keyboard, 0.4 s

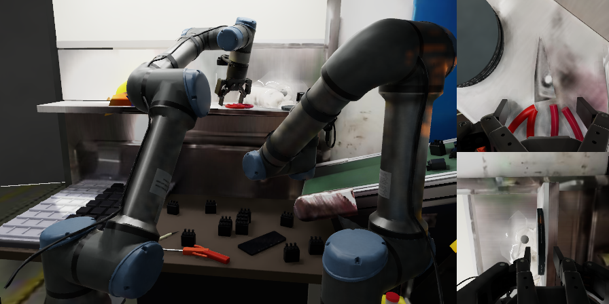R 243 148 1222, 15 0 99, 0 100 0, 32. L 8 147 1395, -18 95 25, 83 1 55, 87. Camera 572, 0 23 97, 100 0 0

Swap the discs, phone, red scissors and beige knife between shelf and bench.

R> d1 r1 w4 x32 L> a1 r8 s2 x23
